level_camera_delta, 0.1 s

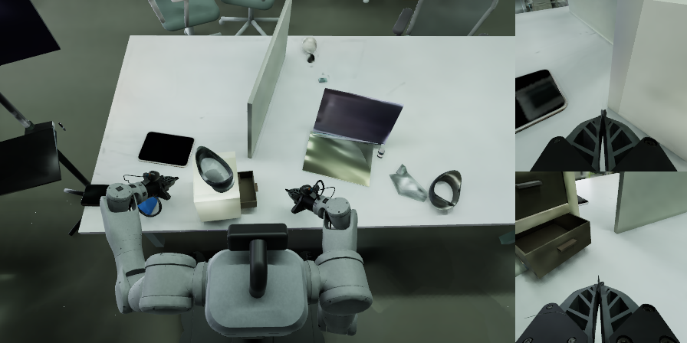R 147 1126 548, -62 52 59, 69 0 72, 0. L -304 1118 594, 58 53 62, 74 -1 -68, 0. Camera 1231, 2 87 49, 100 -2 0

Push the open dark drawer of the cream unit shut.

R471510494500495501500 L510507501500504499500
